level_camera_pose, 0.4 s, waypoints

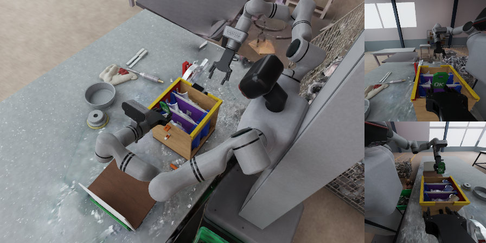R 155 801 765, -42 69 -59, -81 0 59, 59. L -68 806 582, 51 44 74, 82 3 -58, 41. Camera 1090, 0 83 56, 100 0 0
R539700441458569441419500559059 L483701396551544574582503442041

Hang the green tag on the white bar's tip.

R545705446462577448419500559060 L477706385548549573582504443000
